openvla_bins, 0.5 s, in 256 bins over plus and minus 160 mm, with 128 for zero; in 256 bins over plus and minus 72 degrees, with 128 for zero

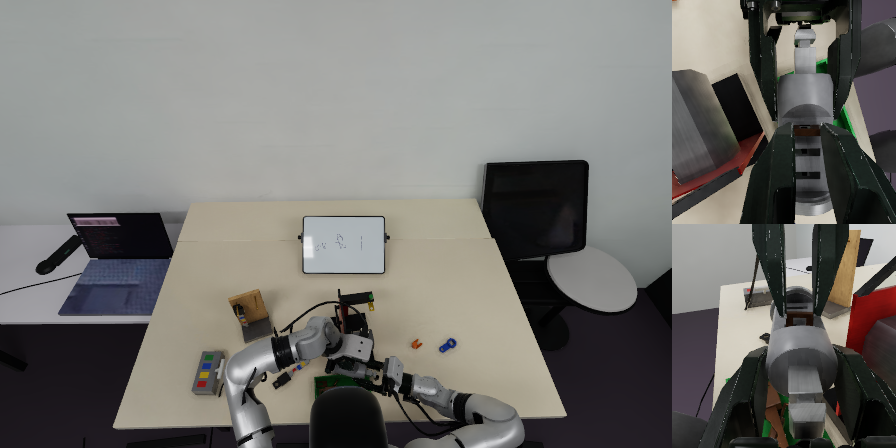R 56 374 847, -96 -16 21, 26 -71 65, 36. L 39 349 829, 44 70 56, -28 70 -65, 15. Camera 1009, -2 -67 -75

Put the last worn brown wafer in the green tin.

128 129 129 128 129 128 0 127 124 124 128 128 128 0
